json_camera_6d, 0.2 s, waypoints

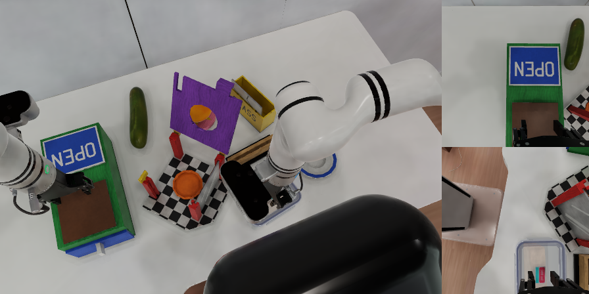R 100 95 699, 0 41 91, -52 -78 35, 34. L -275 85 624, -4 32 95, 94 -31 14, 51. Camera 767, 0 -41 -91
{"right": {"position": [0.100, 0.095, 0.699], "rotation": [-0.852, 0.478, -0.215, -0.524, -0.776, 0.351], "gripper": 0.034}, "left": {"position": [-0.275, 0.085, 0.624], "rotation": [-0.338, -0.896, 0.287, 0.940, -0.308, 0.144], "gripper": 0.051}}

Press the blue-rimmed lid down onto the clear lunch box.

{"right": {"position": [0.099, 0.097, 0.699], "rotation": [-0.852, 0.476, -0.219, -0.524, -0.774, 0.355], "gripper": 0.034}, "left": {"position": [-0.275, 0.085, 0.624], "rotation": [-0.338, -0.896, 0.287, 0.940, -0.309, 0.145], "gripper": 0.052}}
